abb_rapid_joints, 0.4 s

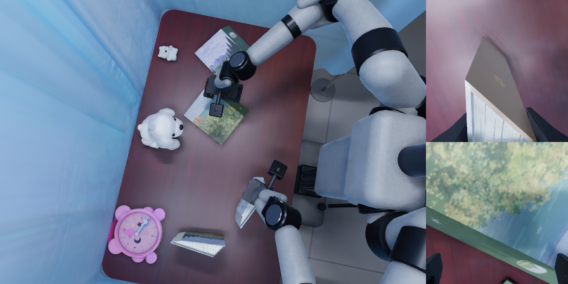R joints -38 58 -61 -112 -8 40 -62, 372 -198 70, -11 13 -99, 99 -4 -12, 80. L joints -89 61 -115 -135 15 35 -33, 206 108 167, -6 -16 -99, -95 32 1, 35. Camera 349 113 1085, 3 -14 -99, -98 -18 -1
T_ROB_R: MoveAbsJ [-37.8,58.1,-60.6,-111.8,-7.9,40.0,-61.6], vmax, fine, tool0;
T_ROB_R: g_MoveTo 79.7;
T_ROB_L: MoveAbsJ [-88.7,60.5,-114.8,-134.9,15.0,34.5,-32.8], vmax, fine, tool0;
T_ROB_L: g_MoveTo 34.9;

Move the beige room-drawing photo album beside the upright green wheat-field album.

T_ROB_R: MoveAbsJ [-40.7,47.3,-52.5,-92.7,-5.6,44.6,-74.1], vmax, fine, tool0;
T_ROB_R: g_MoveTo 89.9;
T_ROB_L: MoveAbsJ [-93.6,63.3,-114.3,-137.2,15.7,33.7,-36.6], vmax, fine, tool0;
T_ROB_L: g_MoveTo 0.0;
